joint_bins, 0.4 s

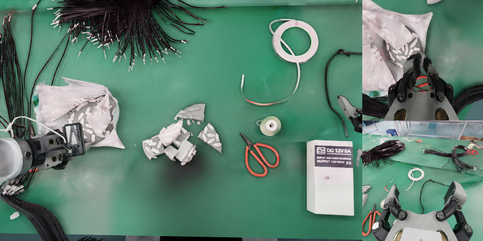R joints -98 -75 114 -113 -64 -30 29, 460 -343 175, 94 25 -25, 26 -97 0, 120. L joints 13 -13 18 -102 55 -34 -7, 340 301 54, 18 -48 -86, -98 -18 -10, 6. Camera 301 4 874, 13 5 -99, 1 -100 -5

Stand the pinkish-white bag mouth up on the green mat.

128 128 128 128 128 128 128 255 132 123 130 134 131 133 133 0
